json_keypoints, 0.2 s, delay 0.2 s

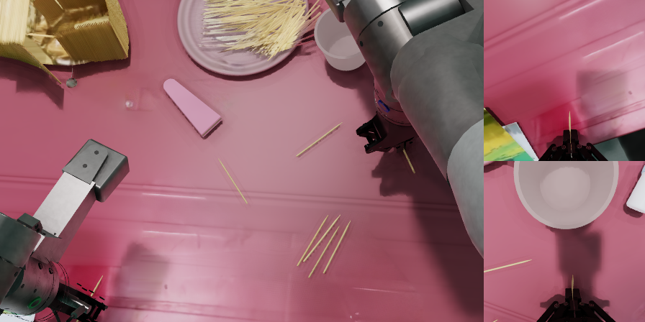R 446 -217 6, 0 0 -100, 40 -92 0, 1. L 262 119 7, 0 -1 -100, -42 -91 0, 1. Camera 148 -203 862, 30 17 -94, 6 -98 -17
{"right": {"points": [445.6, -217.1, 126.4, 442.0, -207.2, 6.4, 450.1, -226.1, 6.4]}, "left": {"points": [261.3, 119.4, 126.5, 257.3, 109.3, 6.6, 266.0, 128.1, 6.5]}}

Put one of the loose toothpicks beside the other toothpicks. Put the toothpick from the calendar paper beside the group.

{"right": {"points": [442.9, -216.9, 134.5, 438.7, -207.3, 14.5, 446.6, -225.7, 14.4]}, "left": {"points": [259.5, 121.2, 135.5, 255.3, 111.9, 15.6, 263.8, 130.0, 15.5]}}
